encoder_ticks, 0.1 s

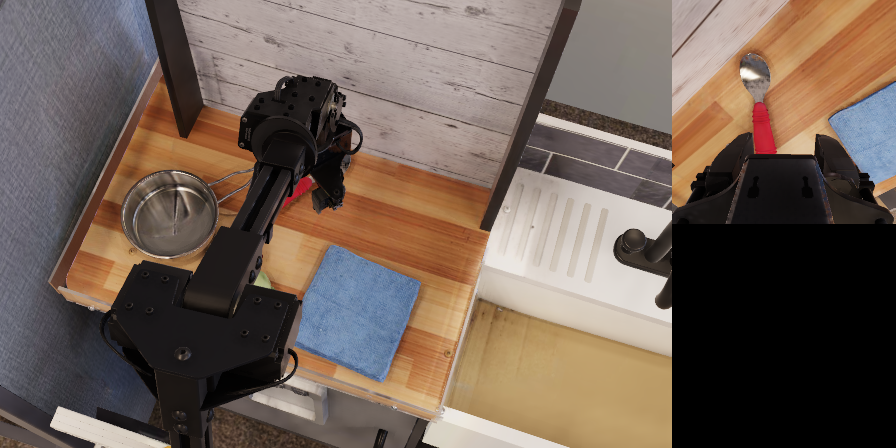R joints 5 22 9 3 57 44, 357 47 76, 3 3 -100, -64 -77 -4, 46. Camera 10 -98 873, 36 12 -92, 33 -94 0
2107,2300,2151,2086,2696,2544,46

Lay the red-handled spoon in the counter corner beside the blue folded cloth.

2138,2396,2079,2083,2695,2563,45
